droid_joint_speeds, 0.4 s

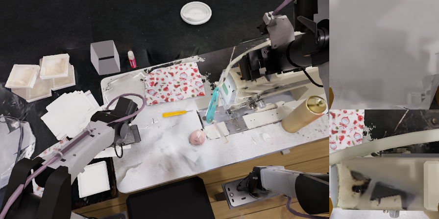R joints -13 77 97 -83 -6 -11, 278 -315 301, 47 0 -88, 1 -100 0, 94. L joints -33 99 57 -44 -16 -34, 279 146 22, 21 20 -96, 6 -98 -19, 93. Camera 5 -2 780, 41 -5 -91, -25 -97 -5

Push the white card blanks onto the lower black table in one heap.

[0.00, 0.00, 0.00, 0.00, 0.00, 0.00, 0.00, 0.42, 0.01, 0.00, 0.12, 0.05, 0.41, 0.00]
